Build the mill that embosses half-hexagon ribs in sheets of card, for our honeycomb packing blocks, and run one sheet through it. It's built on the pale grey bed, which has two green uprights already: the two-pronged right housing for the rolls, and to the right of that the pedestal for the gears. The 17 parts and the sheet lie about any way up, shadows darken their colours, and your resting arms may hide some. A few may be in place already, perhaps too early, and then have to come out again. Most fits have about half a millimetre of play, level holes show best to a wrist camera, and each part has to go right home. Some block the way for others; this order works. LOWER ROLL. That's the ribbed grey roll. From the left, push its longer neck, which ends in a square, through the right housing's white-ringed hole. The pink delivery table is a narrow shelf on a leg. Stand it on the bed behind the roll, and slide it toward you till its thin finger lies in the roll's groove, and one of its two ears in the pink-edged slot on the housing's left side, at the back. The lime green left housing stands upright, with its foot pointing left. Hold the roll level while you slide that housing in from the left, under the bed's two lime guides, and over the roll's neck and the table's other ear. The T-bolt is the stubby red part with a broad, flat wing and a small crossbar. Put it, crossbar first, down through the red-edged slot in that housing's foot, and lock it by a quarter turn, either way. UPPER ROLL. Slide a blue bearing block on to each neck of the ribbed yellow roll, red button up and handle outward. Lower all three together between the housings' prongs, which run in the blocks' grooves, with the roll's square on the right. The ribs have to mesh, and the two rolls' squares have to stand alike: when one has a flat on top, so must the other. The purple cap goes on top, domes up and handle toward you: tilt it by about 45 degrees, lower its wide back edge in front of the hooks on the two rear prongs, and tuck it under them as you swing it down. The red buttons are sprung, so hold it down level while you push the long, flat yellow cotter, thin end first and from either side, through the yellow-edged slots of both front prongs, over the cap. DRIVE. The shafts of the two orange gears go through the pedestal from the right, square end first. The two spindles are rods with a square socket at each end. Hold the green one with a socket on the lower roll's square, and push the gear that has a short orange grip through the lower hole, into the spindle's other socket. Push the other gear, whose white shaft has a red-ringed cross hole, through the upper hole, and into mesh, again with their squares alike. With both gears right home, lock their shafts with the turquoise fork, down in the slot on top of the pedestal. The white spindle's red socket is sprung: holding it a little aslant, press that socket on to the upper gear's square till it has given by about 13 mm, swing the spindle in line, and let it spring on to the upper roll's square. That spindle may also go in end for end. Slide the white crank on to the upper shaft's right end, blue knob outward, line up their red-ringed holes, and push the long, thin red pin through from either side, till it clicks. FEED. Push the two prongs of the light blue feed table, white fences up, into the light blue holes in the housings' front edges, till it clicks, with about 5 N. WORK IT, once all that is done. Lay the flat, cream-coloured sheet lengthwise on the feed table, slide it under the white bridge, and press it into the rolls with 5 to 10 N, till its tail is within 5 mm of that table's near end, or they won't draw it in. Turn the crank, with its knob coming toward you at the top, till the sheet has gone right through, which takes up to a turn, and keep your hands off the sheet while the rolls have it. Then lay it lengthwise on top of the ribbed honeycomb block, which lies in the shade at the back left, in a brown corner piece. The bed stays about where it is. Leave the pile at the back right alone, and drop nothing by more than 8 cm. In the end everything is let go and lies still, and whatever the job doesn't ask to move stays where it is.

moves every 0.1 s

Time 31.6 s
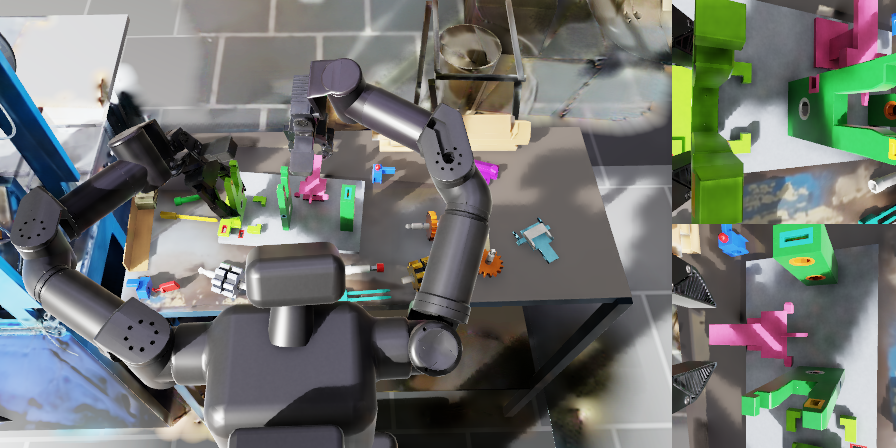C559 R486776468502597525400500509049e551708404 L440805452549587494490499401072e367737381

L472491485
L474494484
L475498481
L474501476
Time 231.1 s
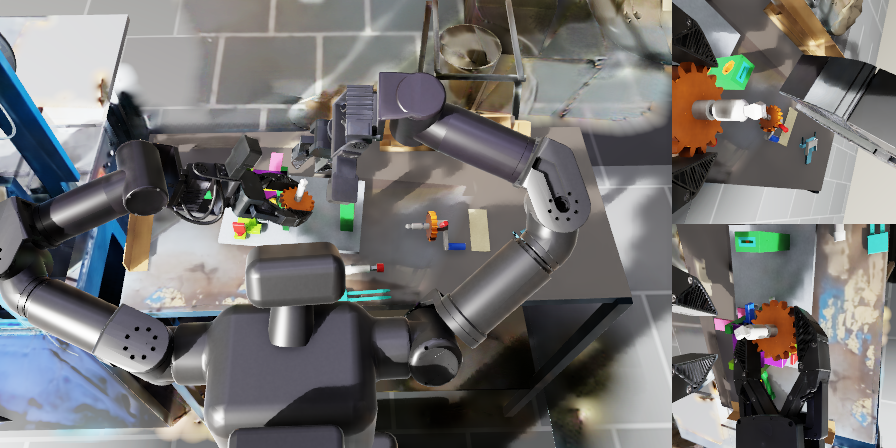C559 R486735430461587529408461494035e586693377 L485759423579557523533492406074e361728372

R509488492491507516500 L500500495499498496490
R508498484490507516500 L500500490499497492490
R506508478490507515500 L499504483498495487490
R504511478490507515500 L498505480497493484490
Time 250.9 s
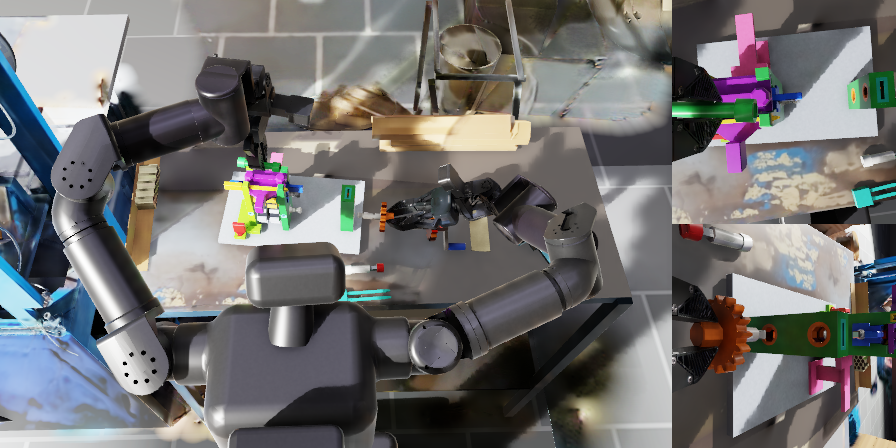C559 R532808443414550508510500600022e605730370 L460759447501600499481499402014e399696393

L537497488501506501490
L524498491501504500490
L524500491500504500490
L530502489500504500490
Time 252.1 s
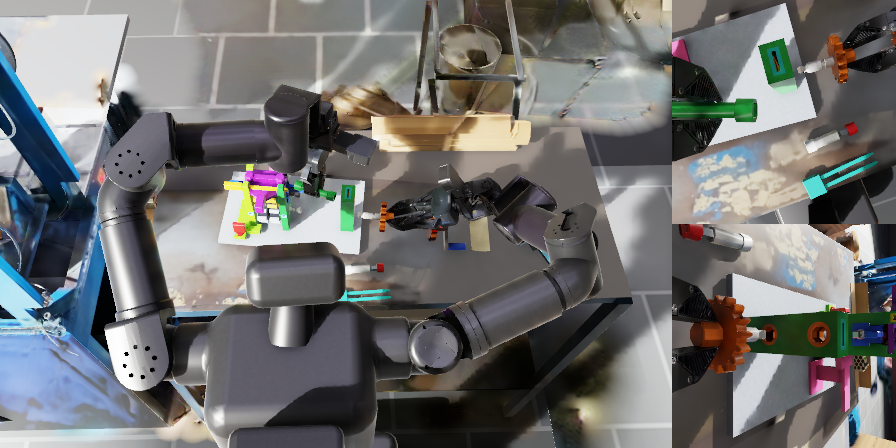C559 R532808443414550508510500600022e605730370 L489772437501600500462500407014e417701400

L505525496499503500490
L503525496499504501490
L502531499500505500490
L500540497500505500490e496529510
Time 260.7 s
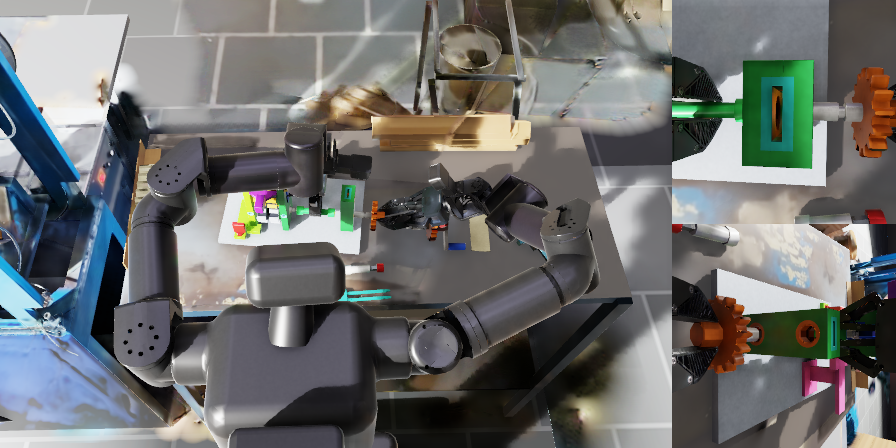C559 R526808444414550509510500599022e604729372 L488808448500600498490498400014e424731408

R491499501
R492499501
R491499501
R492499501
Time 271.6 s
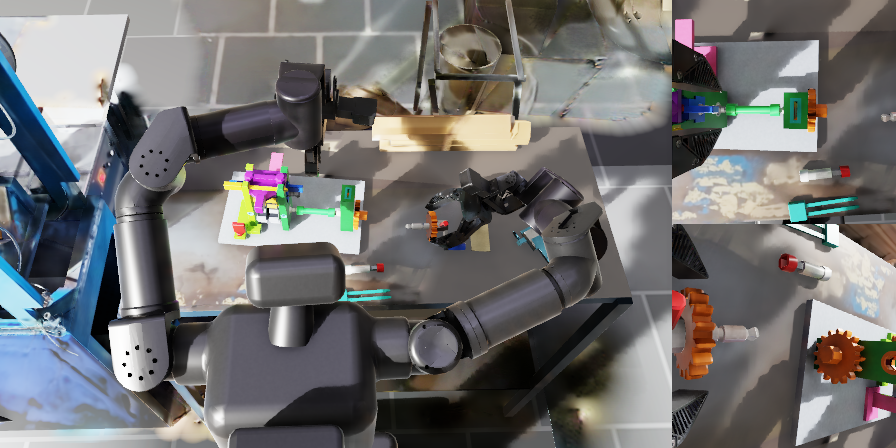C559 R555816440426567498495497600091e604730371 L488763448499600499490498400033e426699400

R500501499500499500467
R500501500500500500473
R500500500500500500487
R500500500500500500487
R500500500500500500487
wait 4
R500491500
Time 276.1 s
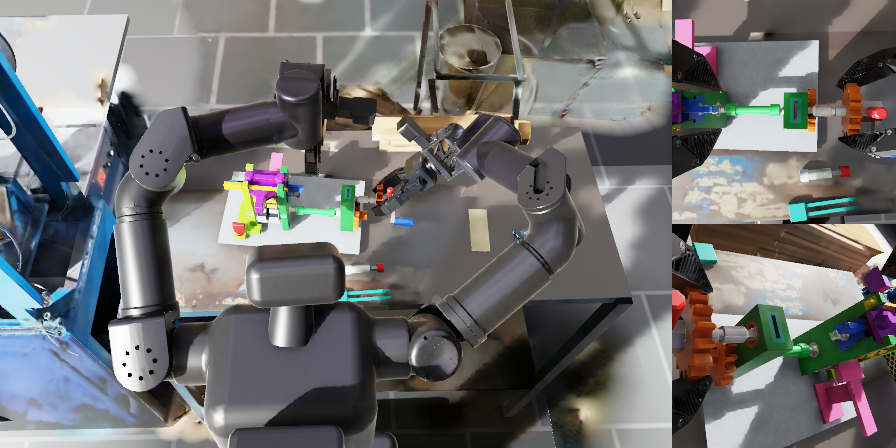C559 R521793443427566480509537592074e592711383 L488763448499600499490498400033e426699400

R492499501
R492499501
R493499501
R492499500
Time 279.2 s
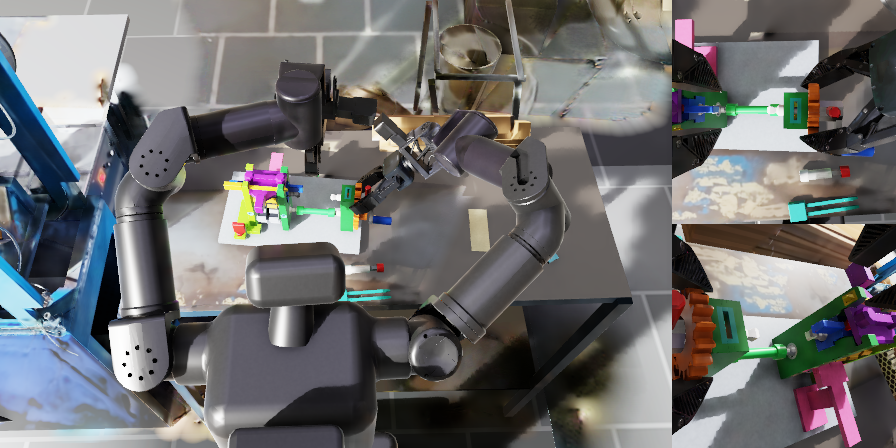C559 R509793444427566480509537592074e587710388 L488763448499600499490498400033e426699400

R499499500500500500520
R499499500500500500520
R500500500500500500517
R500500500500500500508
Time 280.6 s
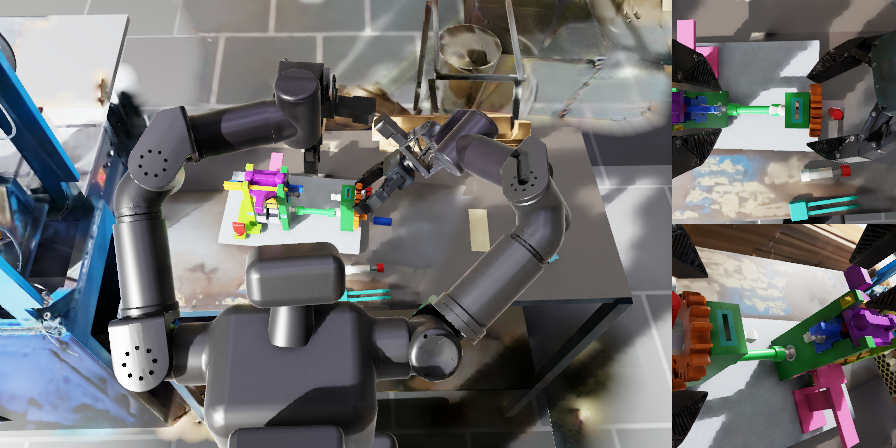C559 R510791444427565480508538592094e587709387 L487761448499600498490498401033e425698399

R527475509 L484473500
R536465511 L478464500
R530454511503500497500 L477461502
R520448507504499494500 L478462502
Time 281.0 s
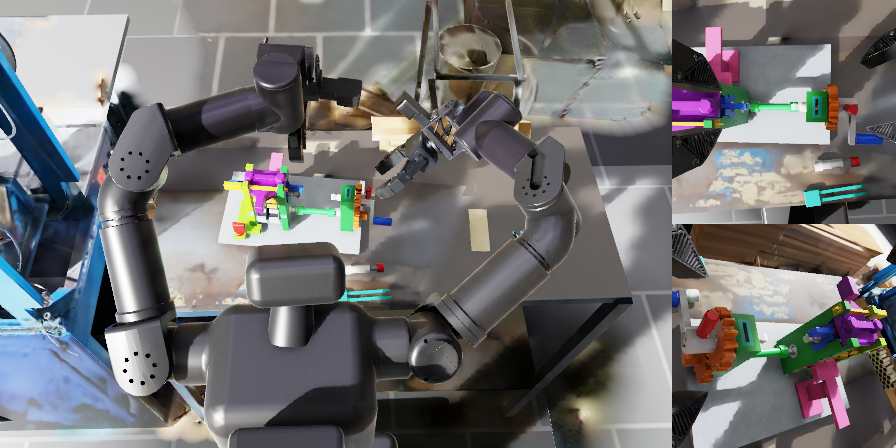C559 R521777447429568480509537592094e589704382 L479748448499600498490498401033e421692395

R502460491505496492495 L482470501
R491478477506495490495 L486478501e495483487
R487488469505495490500 L490484501e498485488
R487495469505495491486 L492486503
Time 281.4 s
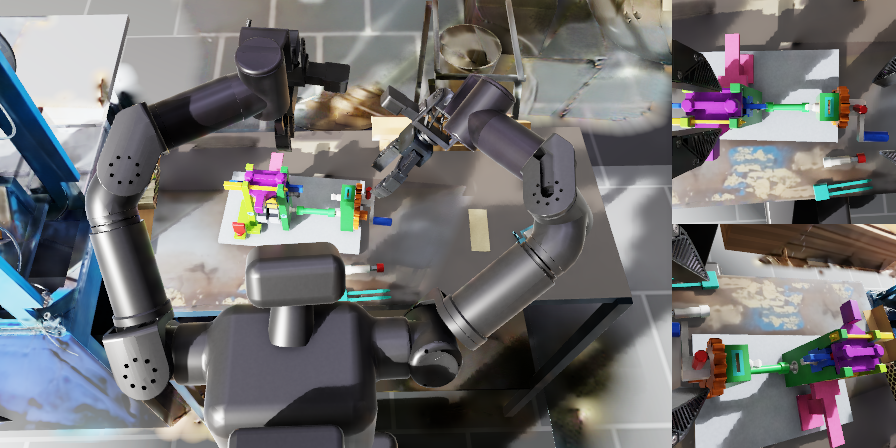C559 R518769439440578481508529595089e589695376 L474740448499600499490498401033e418686391

R487504468506495491488 L495490500
R486509466505495490490e503491487 L496493499
R491505478503496494500e502496493 L497496500
R490507479503496494487 L498498500e503492493
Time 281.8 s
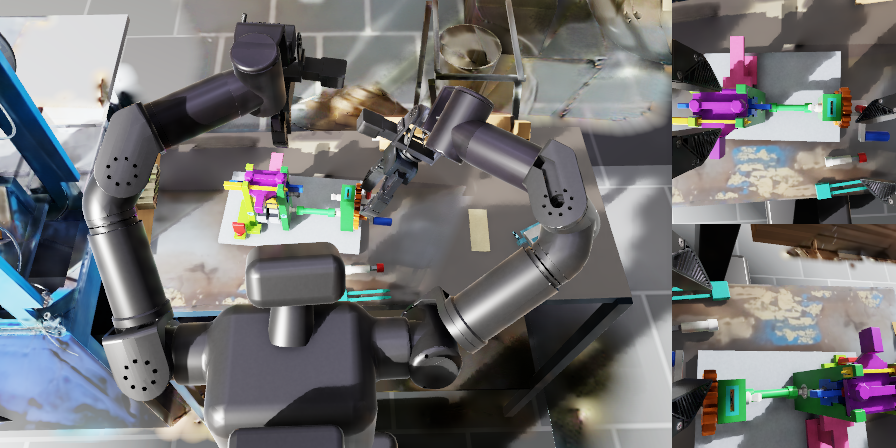C559 R514772428451585483506522597077e589691371 L473738448500600498490498401033e418685390

R490515475504496492488 Le504491493
R487517468504495490490 L499498502
R492510480503497494500
R493512481503496494488
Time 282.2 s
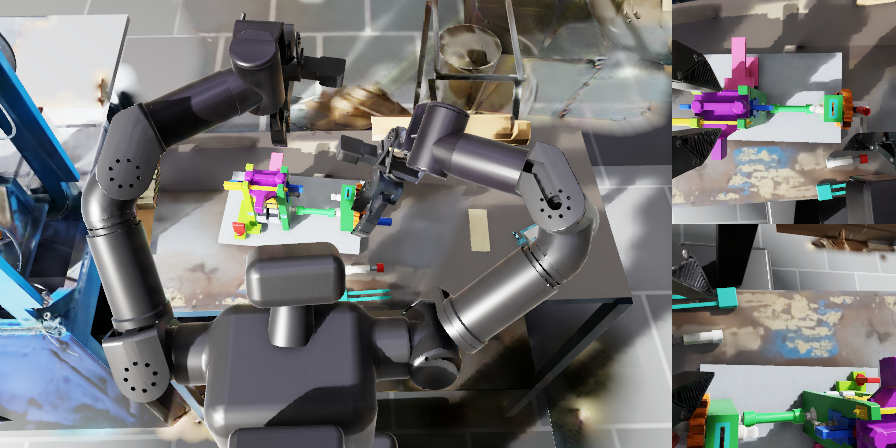C559 R510778420461591486504516599065e586687370 L473737448499600499490499400033e419683388

R491520478504496492489
R489525471504494490491
R494515482502496493500 Le503494495
R494517483502496493500 Le504494495
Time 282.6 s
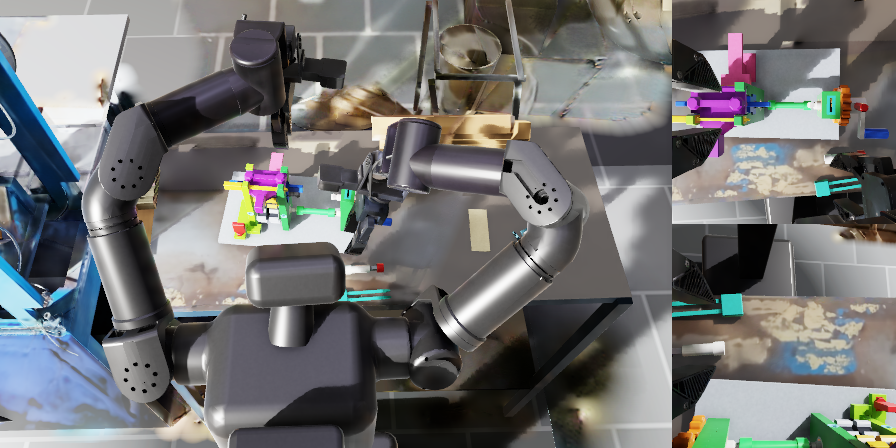C559 R507785412471595490500511599055e581683372 L473738448499600498490498401033e419682388

R492524481504496491500 L498497502
R491529472504495490500 L500498500
R495518482502496493500e484497511
R495519482501496493500
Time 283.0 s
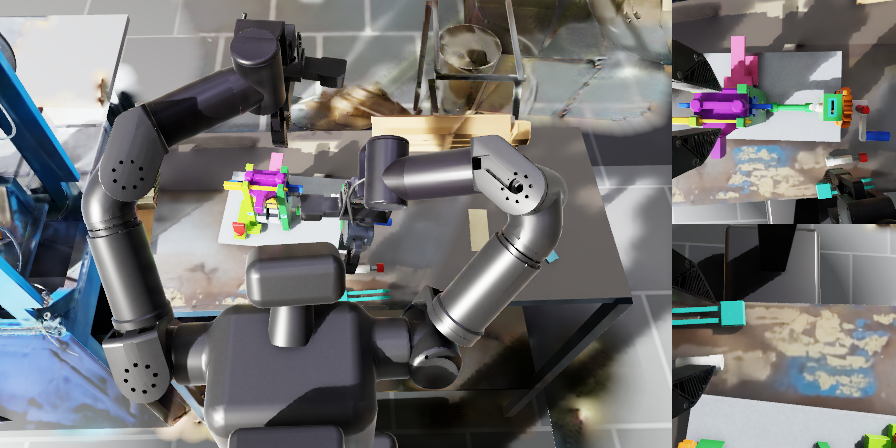C559 R504794405483598494496506600055e572680376 L473738448499600499490498400033e420682387

R492524482503496492500
R493526477503495491500
R496518484502496494500
R497515488501498496500
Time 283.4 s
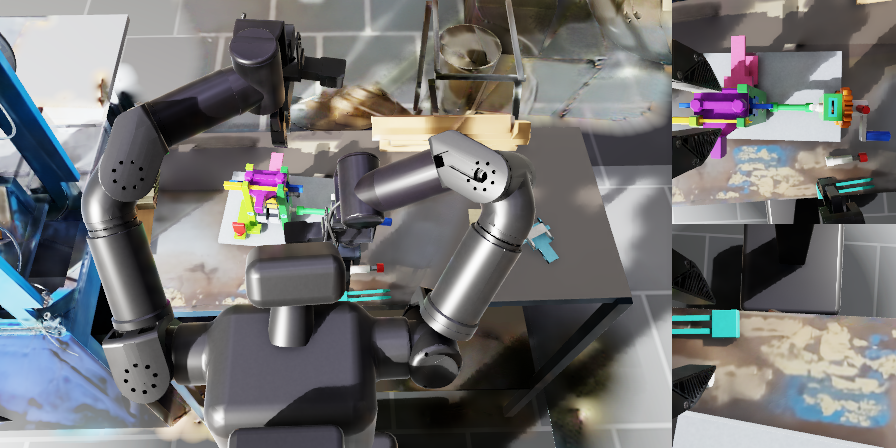C559 R501802399493600498492501600055e561679382 L473738448499600499490498400033e420681387

R497515490500499497500
R497515490500498498500
R497513492 Le503496496
R498510493500499499500 Le503496496
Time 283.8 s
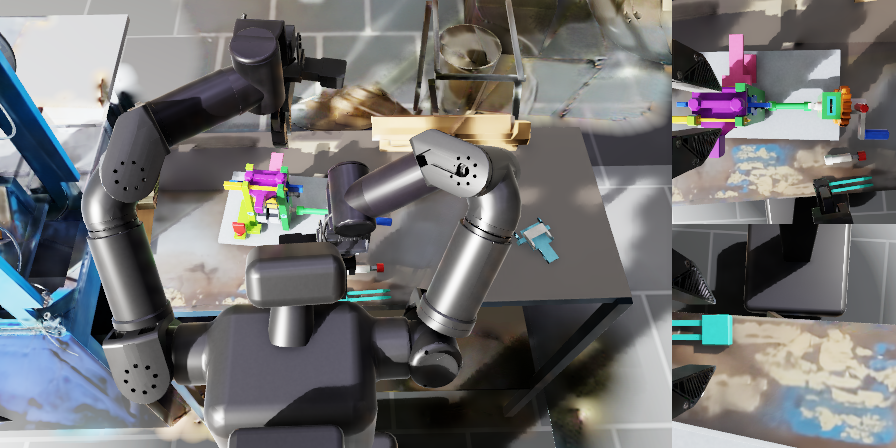C559 R500807397495600499491500600055e556680385 L473738448499600498490498401033e420681387

R499508494
R499507496e499509510
R499508497e501511511
R499508498
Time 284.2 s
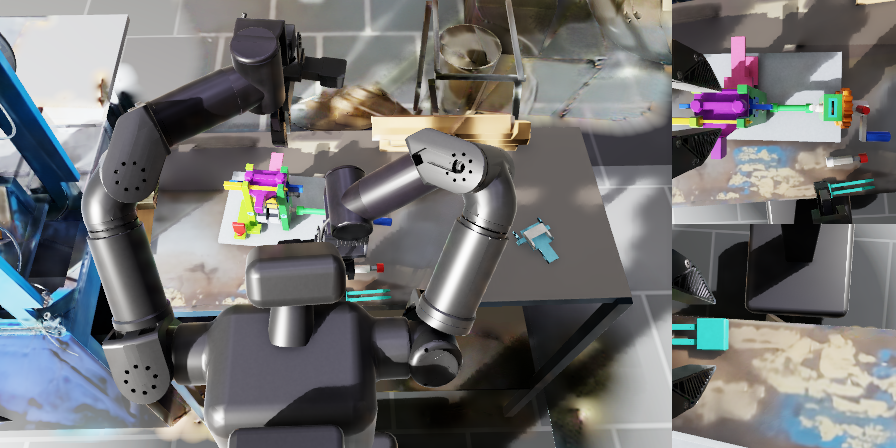C559 R500810395496600499490500600055e555682387 L473738448499600499490499400033e420680386

R499508499
R499505499
R500502499
hold
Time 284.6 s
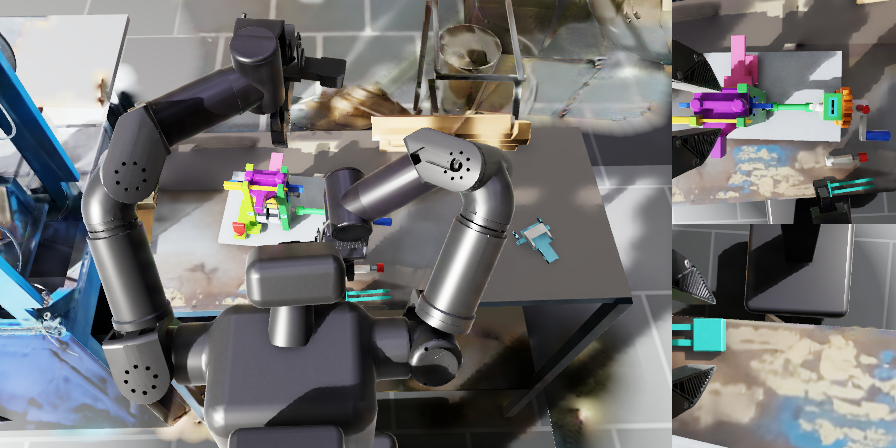C559 R500811395496600499490500600055e555683389 L473738448499600498490498400033e420680386

hold
R499504500
R499508500
R500513499
R501515499
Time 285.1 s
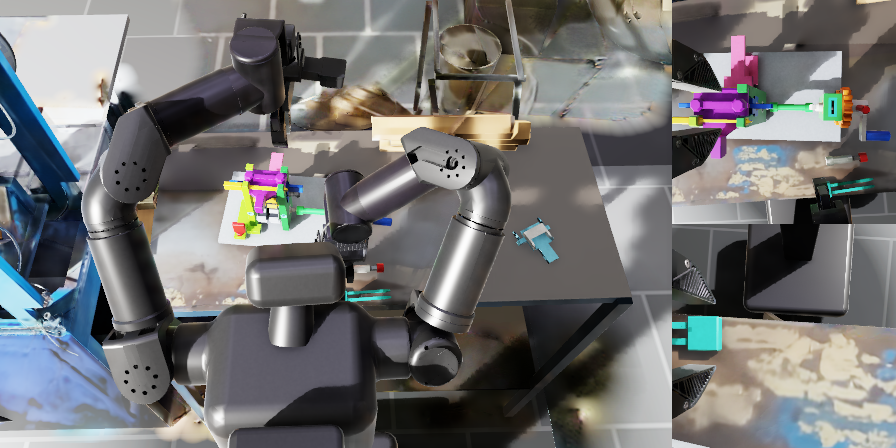C559 R500814396495600500490500600055e554685390 L473738448499600499490498400033e420680386

R501511498e501514511
R500509499e502514511
R498508499
R499508499
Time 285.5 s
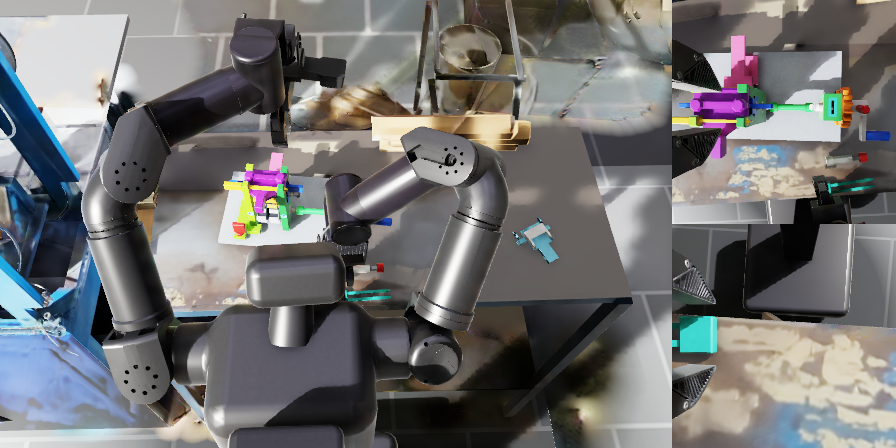C559 R500818395496600499490500600055e554689394 L473738448499600499490498400033e420680386

R500508499
R500508499
R500508499e501514509
R499507500e503514509
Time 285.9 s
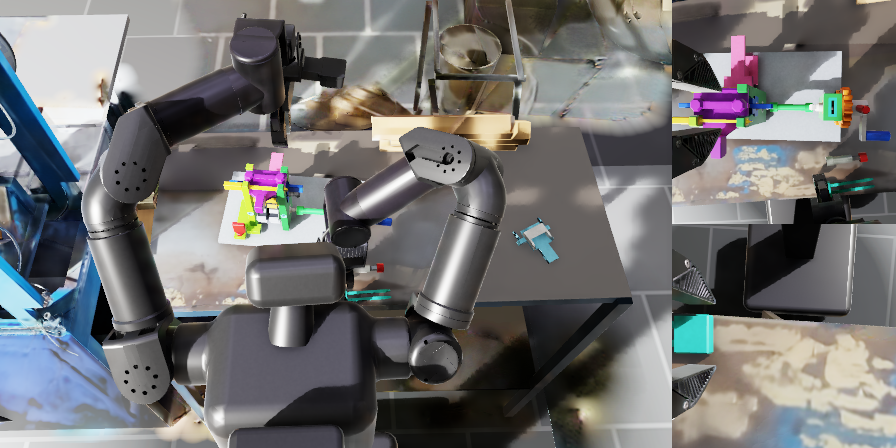C559 R500821395496600499490500600055e554692396 L473738448499600499490498400033e420680386

R498504499499500500466
R499501500500500500466
R500500500500500499474
R500500499500500499486
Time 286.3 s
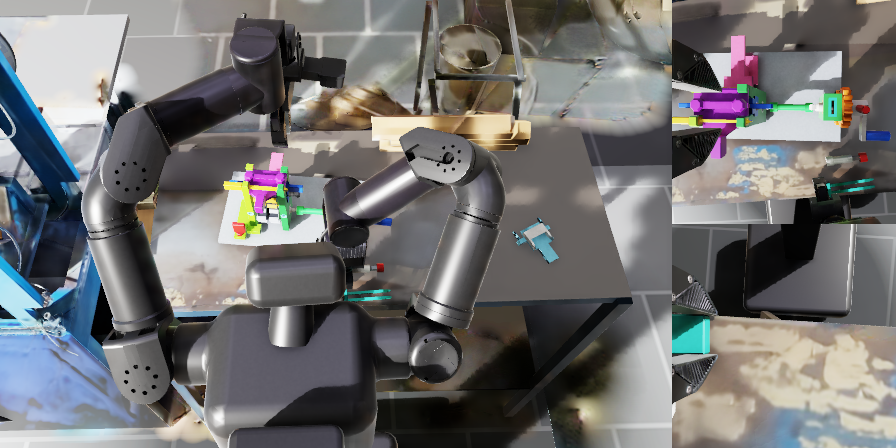C559 R500821395496600499490501600035e554693397 L473738448499600499490498400033e420680386

R500500499500500500486
R500500500500500500486
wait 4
R500491500
R500481501
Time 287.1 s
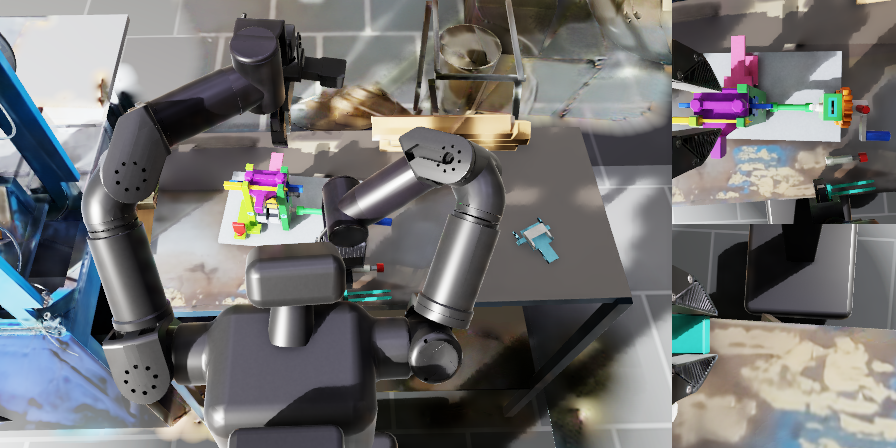C559 R500819395497600498491501600035e556692395 L473738448499600499490498400033e420680386

R500466509501500507490
R501458514501501513490
R502456518501503518490
R501457520501503520490
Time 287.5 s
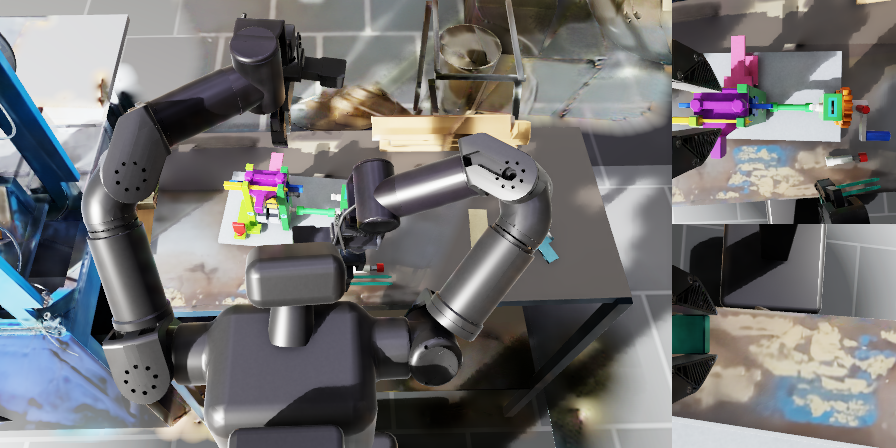C559 R500804400478598499491500600036e576691384 L473738448499600499490498400033e420680386

R501458519500503520490
R501458519500503520490
R501459520501504521490
R501458520501504521490e543540463
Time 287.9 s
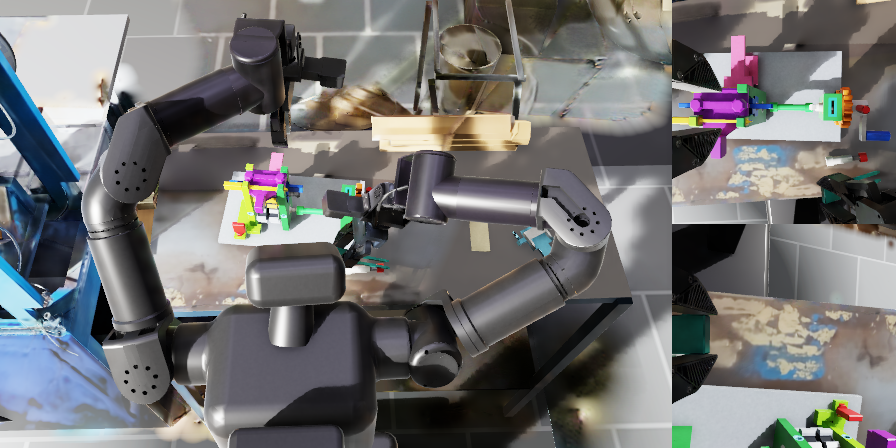C559 R501787407452588499495498600036e598702368 L473738448499600499490498400033e420680386

R501458520501503521490
R501457522501503521490
R502459522500503521490
R503460523500503520490
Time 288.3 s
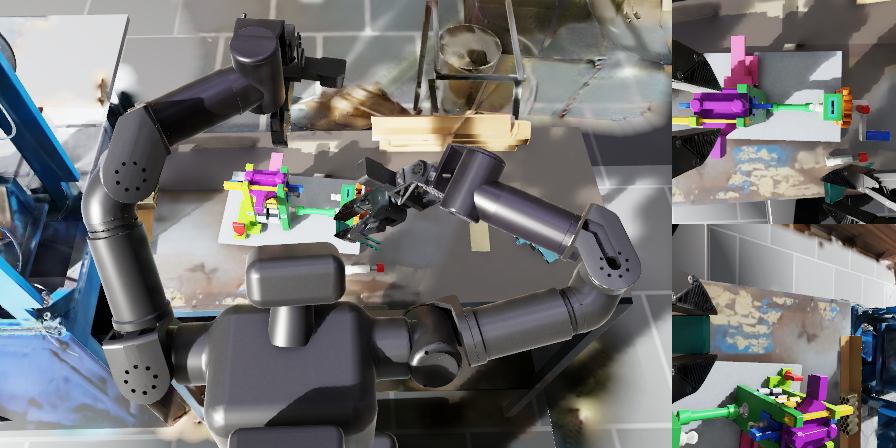C559 R501770415429570501499497600036e608716357 L473738448499600499490498400033e420680386

R504461525500503520490
R505462525500503520490
R505464526500503520490
R505466527500503520490
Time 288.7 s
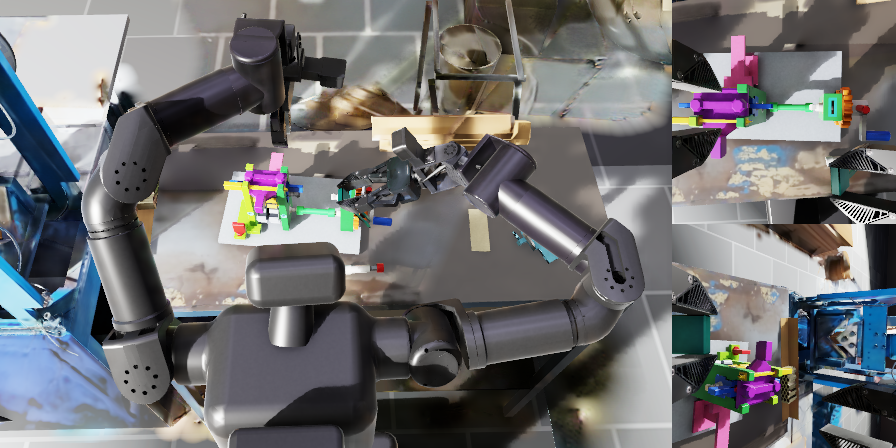C559 R502754425412547504503496600036e610722354 L473738448499600499490498400033e420680386

R506468528499503520490
R507469529499503520490
R507471531499503519490
R507473531499502519490
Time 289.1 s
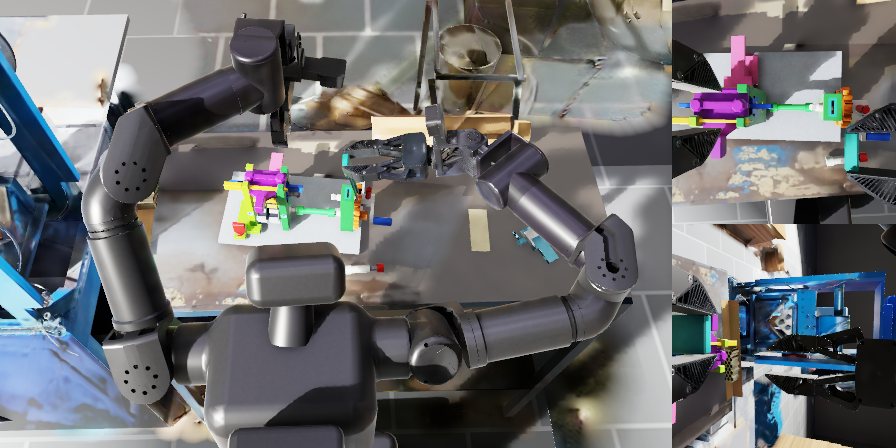C559 R504739437402519507507498600035e610723357 L473738448499600499490498400033e420680386

R506488531499502518490
R506504529499502517490
R503511516498501510490
R501519506
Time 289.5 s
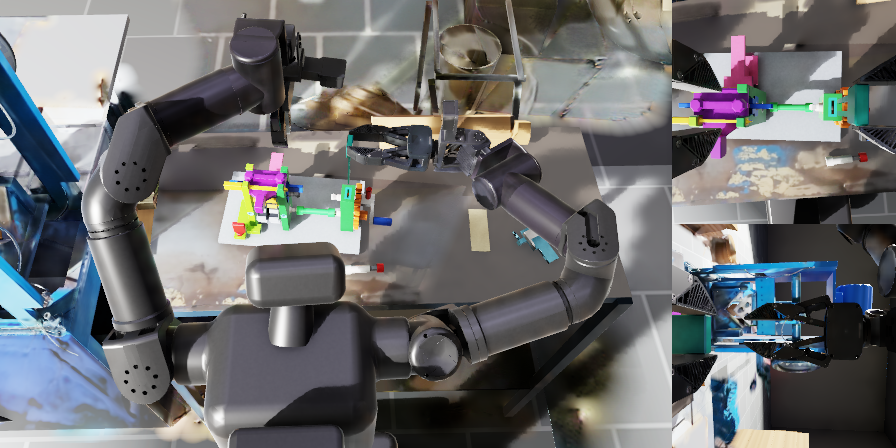C559 R506738446400500510510500600035e607724365 L473738448499600499490498400033e420680386

R500517500
R500519500
R500515500
R500512500
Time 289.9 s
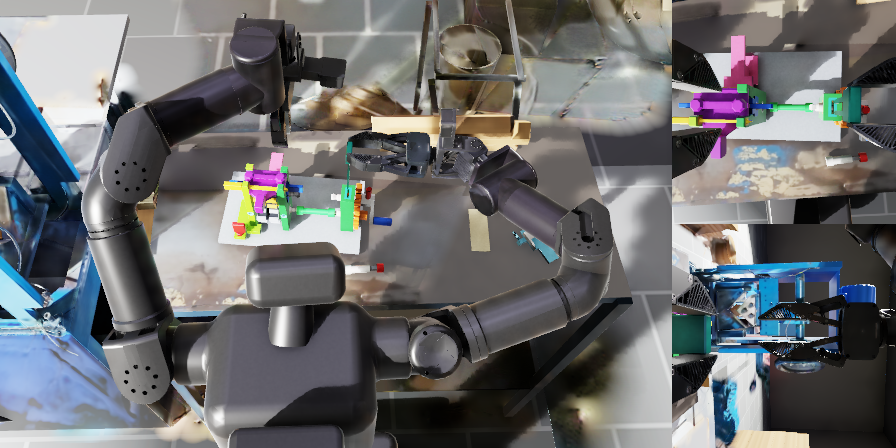C559 R506744446400500509509500600035e606725366 L473738448499600499490498400033e420680386

R500509500
R500508500
R500508500
R500509500
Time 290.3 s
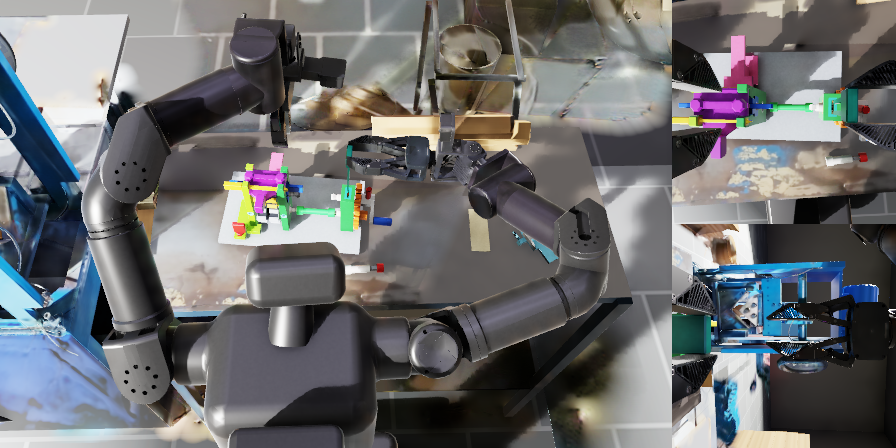C559 R506747446400500509509500600035e606726367 L473738448499600499490498400033e420680386

R500509500
R500505500
R500502500
hold
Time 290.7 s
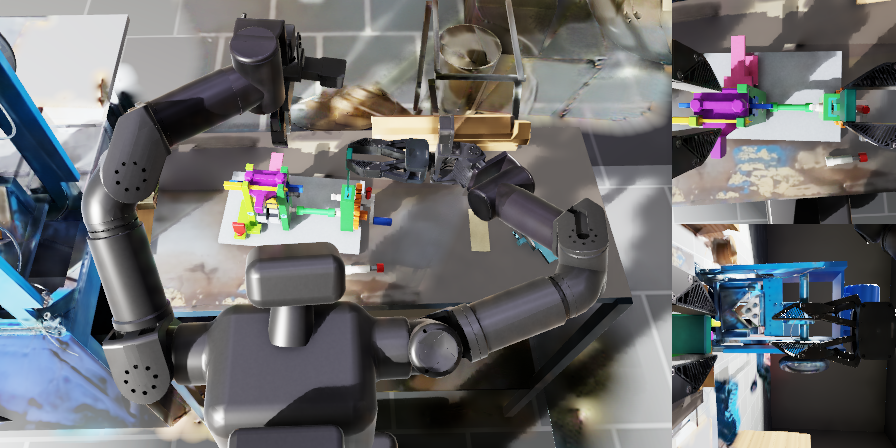C559 R506749446400500509509501600035e606726367 L473738448499600499490498400033e420680386

hold
R500502500
R501504500
R501506500
R500506500
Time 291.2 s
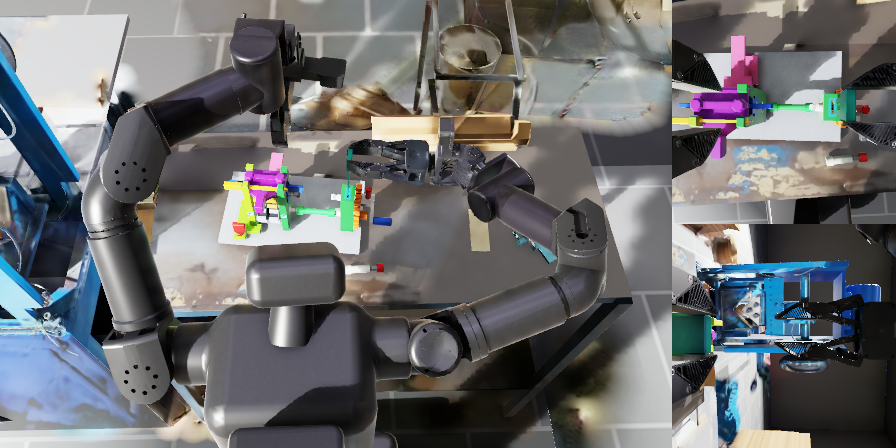C559 R506750446400500509509500600035e606726368 L473738448499600499490498400033e420680386

R500505500
R500505500
R500506500
R500508500
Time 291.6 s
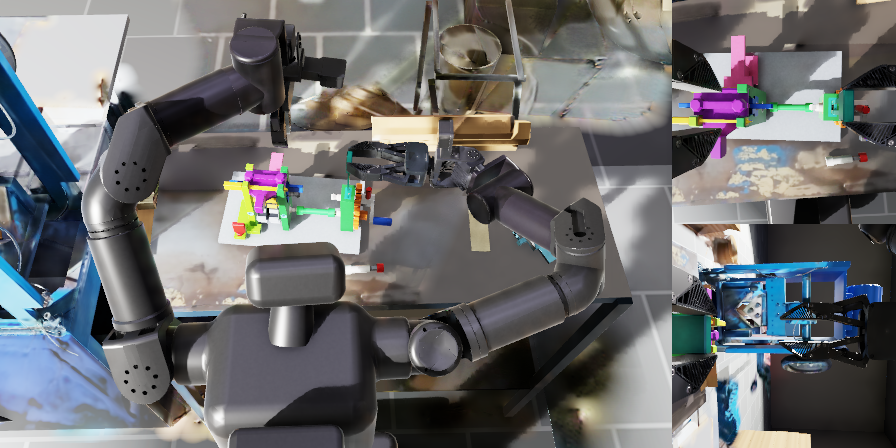C559 R506752446400500509509500600035e606727368 L473738448499600499490498400033e420680386

R500506500
R500506500
R500507500
R500508500
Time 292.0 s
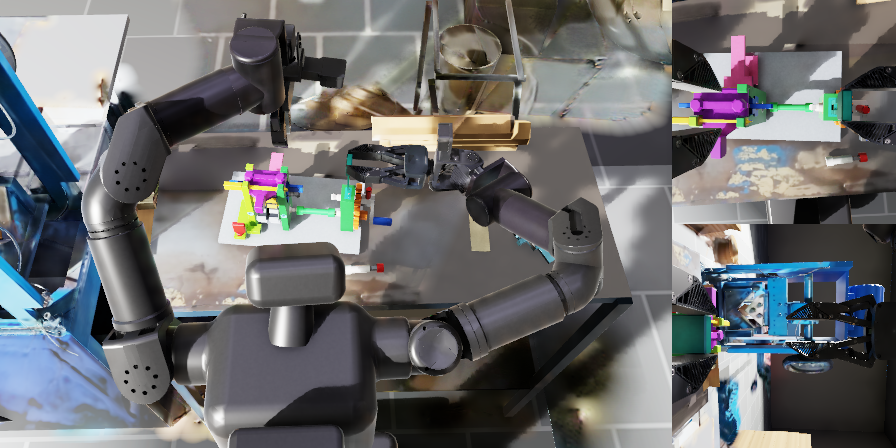C559 R506755446400500509509500600035e605728369 L473738448499600499490498400033e420680386

R500508500
R500507500
R500507500
R500507500
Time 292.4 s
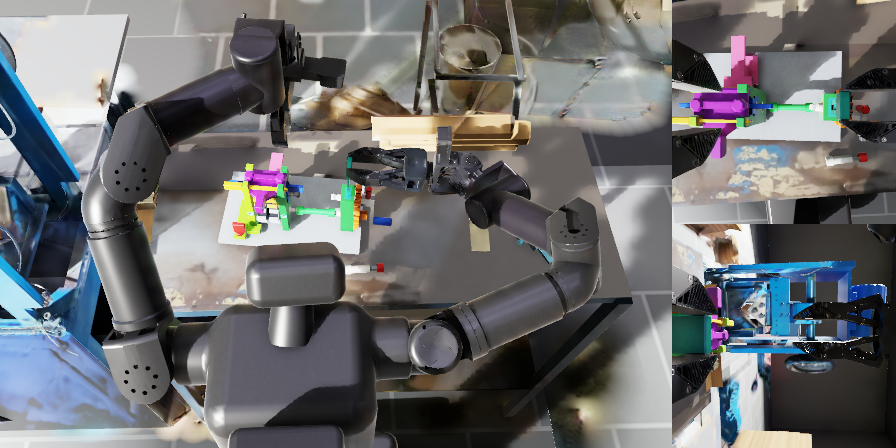C559 R506757446400500509509500600036e605728370 L473738448499600499490498400033e420680386

R500508500
R500507500
R500508500
R500508500
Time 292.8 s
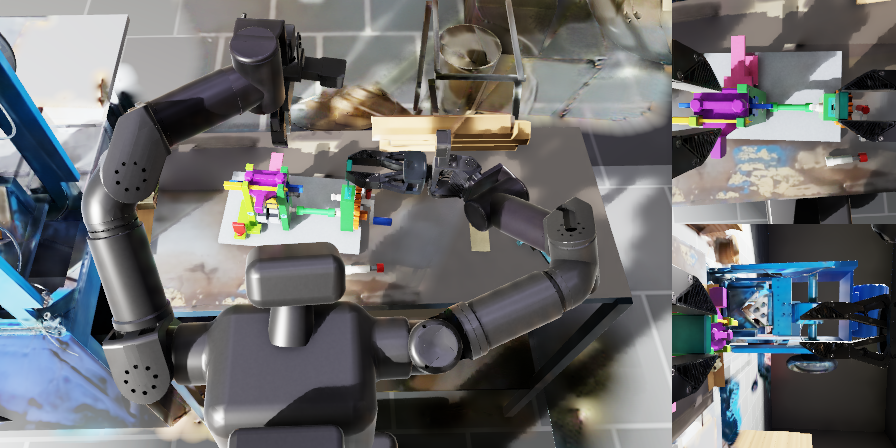C559 R506760446400500509509500600036e604729371 L473738448499600499490498400033e420680386

R500508500
R500507500
R500508500
R500507499
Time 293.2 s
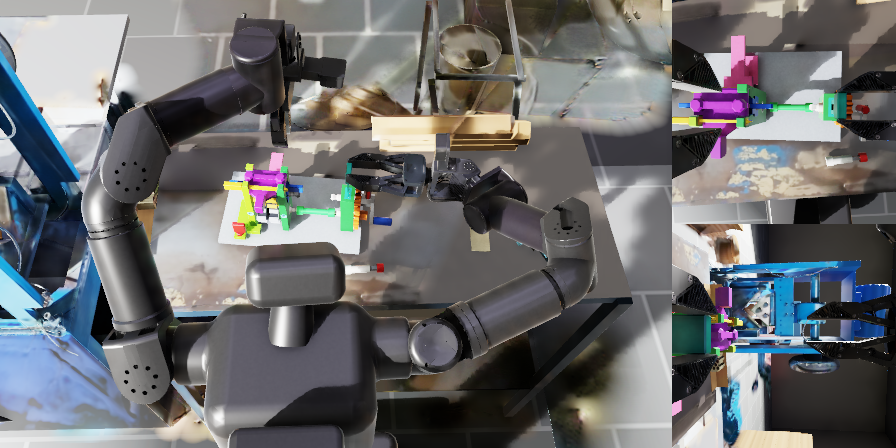C559 R506762446400500509509500600036e604730372 L473738448499600499490498400033e420680386

R500508500
R500508500
R500508500
R500507500
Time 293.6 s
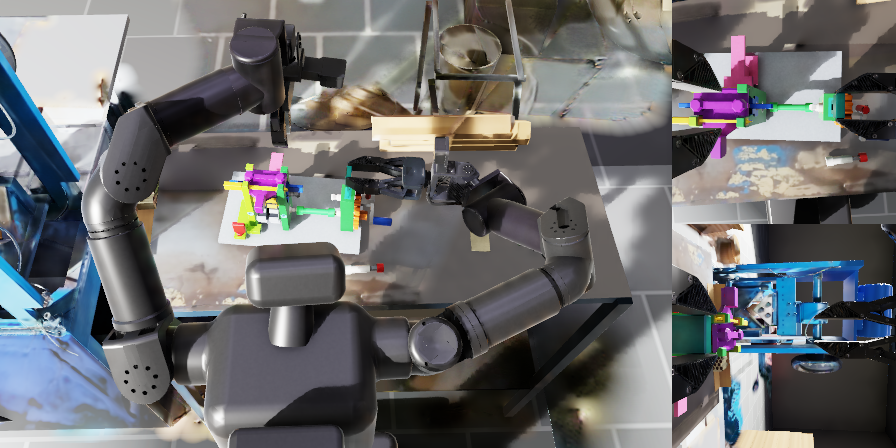C559 R506765446400500509509500600036e603731373 L473738448499600499490498400033e420680386

R500507499
R500507499
R500508500
R500508500
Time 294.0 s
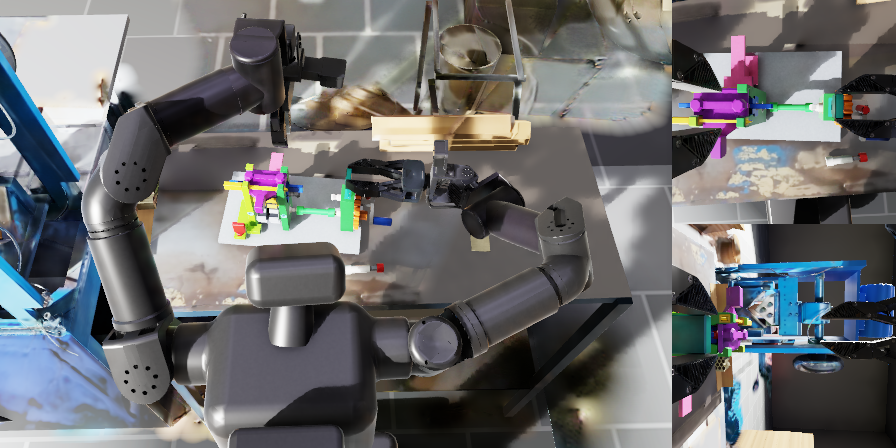C559 R506768446400500509509500600036e603732374 L473738448499600499490498400033e420680386

R500507500
R500507499
R501508499
R501508500
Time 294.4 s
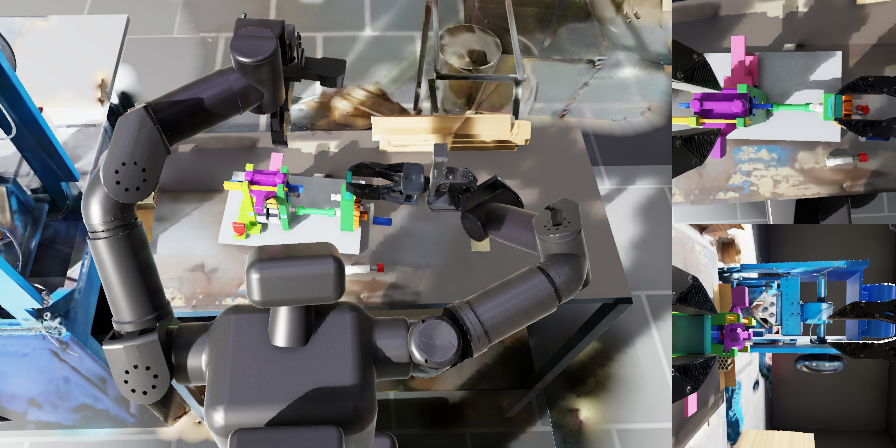C559 R506770446400500510510500600036e602733375 L473738448499600499490498400033e420680386

R500508500
R500508500
R500507500
R500507500
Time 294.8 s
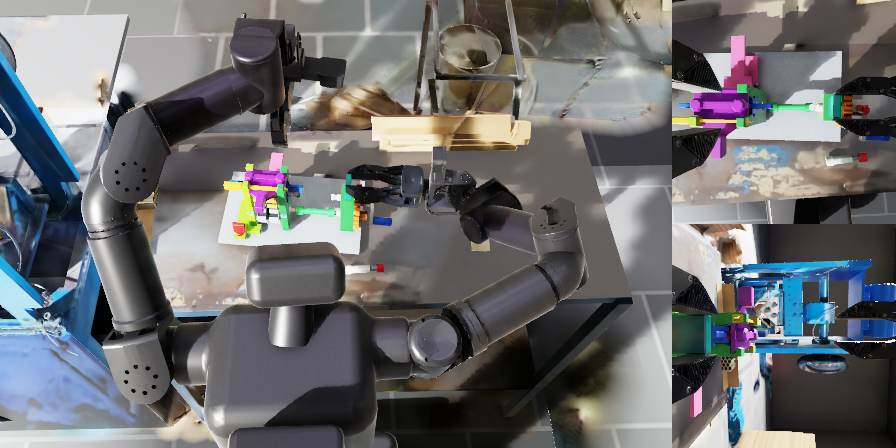C559 R506773446400500509509500600036e601734376 L473738448499600499490498400033e420680386

R500508499
R500507499
R500507500
R500507500
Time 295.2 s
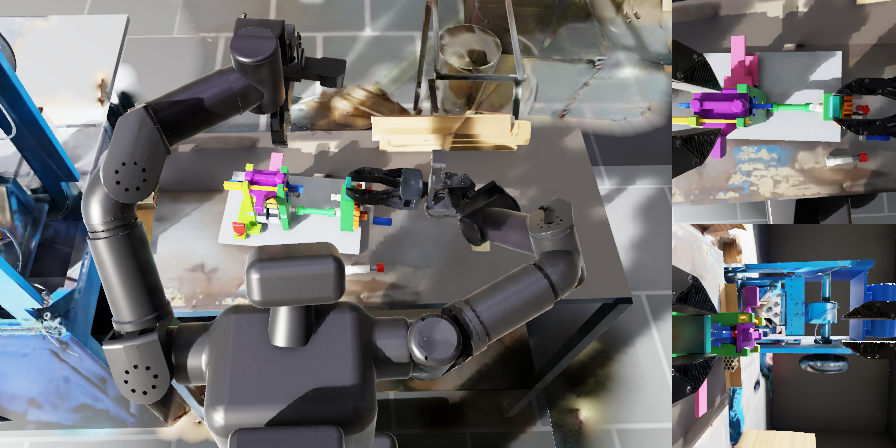C559 R506776446400500509509500600036e601735377 L473738448499600499490498400033e420680386

R500507500
R500506500
R500505500
R501505500
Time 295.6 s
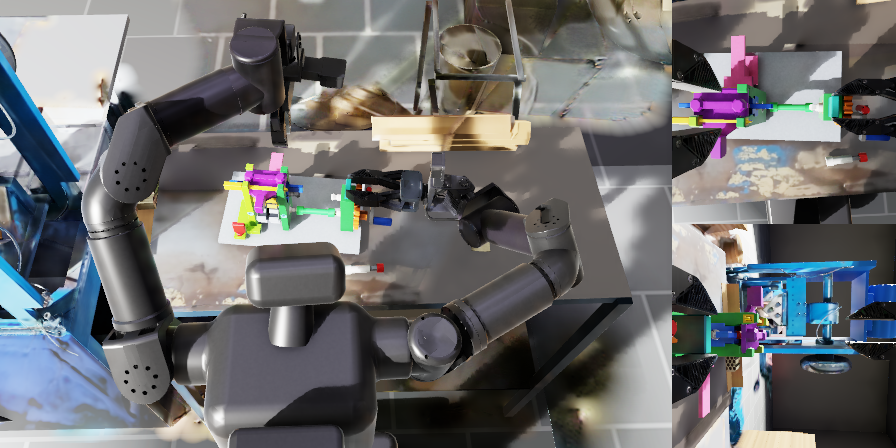C559 R506777446400499509509500600036e600736378 L473738448499600499490498400033e420680386

R500504500
R500504500
R500504500
R500504500
R500504500
R500504500
R500504500
R500504500
R500502500
R500500500500500500490
R500501500500500500520
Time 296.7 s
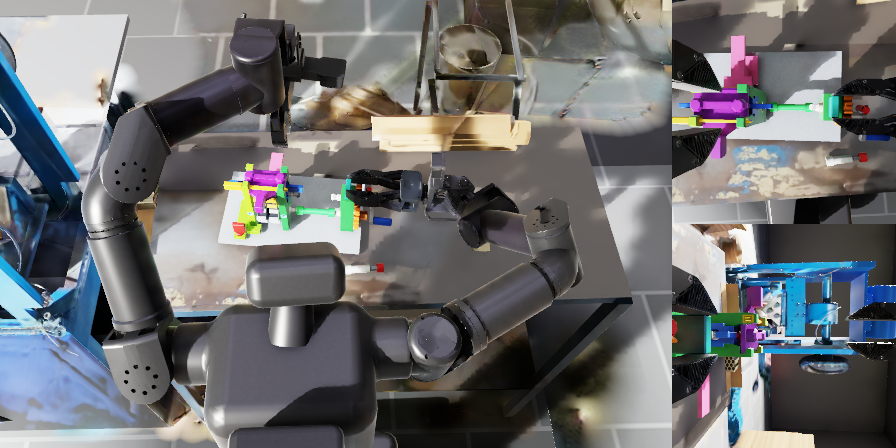C559 R506777446400499509509500600036e600737378 L473738448499600499490498400033e420680386

R500501499500500500520
R500501499500500500517
R500500500500500500506
hold
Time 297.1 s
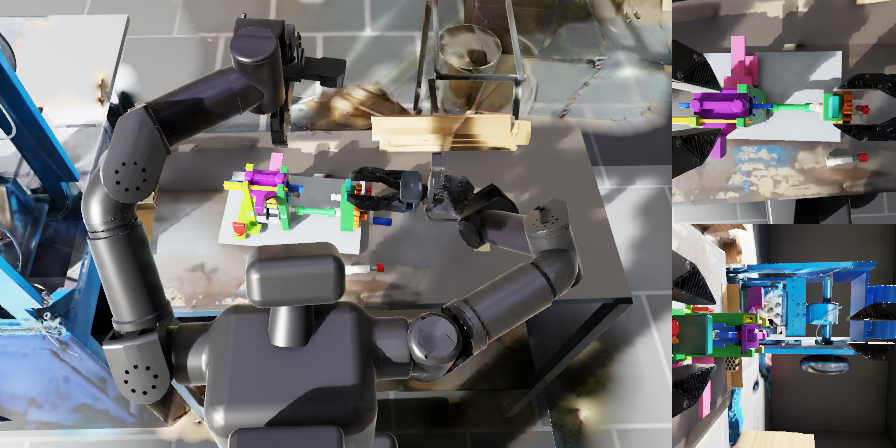C559 R506777446400499509509500600054e600737378 L473738448499600499490498400033e420680386

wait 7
R509500499 L494497500
R519500498 L488494500
R530500499500501498500 L480490500
R536501499500500496500 L477489500
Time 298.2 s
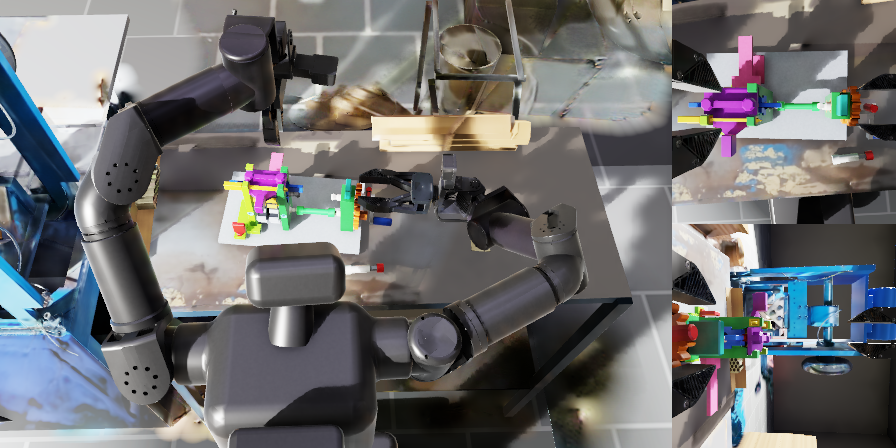C559 R514778444400501508508500600054e603736374 L468735448499600498490498401033e417679385

R532499500501500496500 L479490500
R527499497501500490500 L480490500
R526499491500499484500 L479489499
R517493482501499483492 L482491500
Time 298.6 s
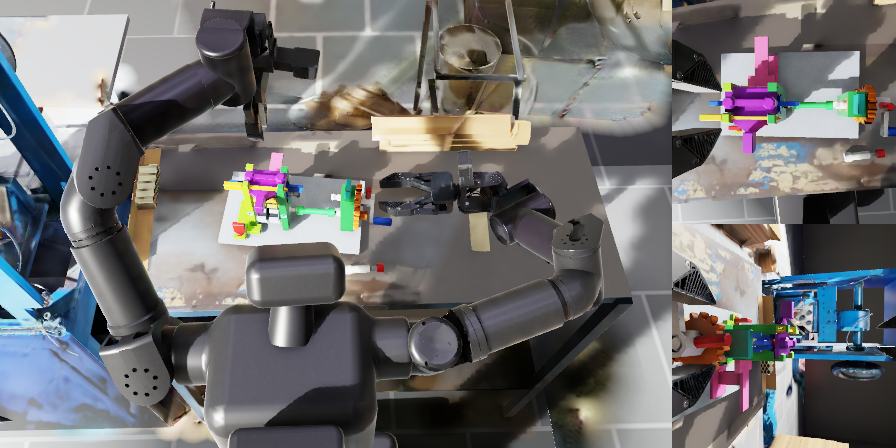C559 R525780441402519506506500600053e607733364 L460731448499600499490499401033e412678382

R504492472502498483492 L487494500
R498491467502497483487 L494497500
R498490467502498483490 L497499500e503494494
R497493467502498484486 Le504494494
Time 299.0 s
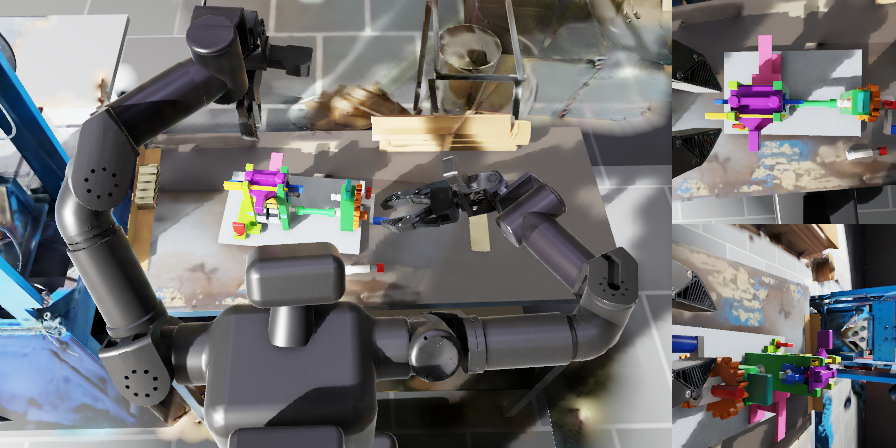C559 R525781427411545503503500600040e613734347 L458731448500600498490498401033e411677381

R496496467502497484490 L498498501
R496507472502497483488
R497516476502497483492
R498525484501497483495
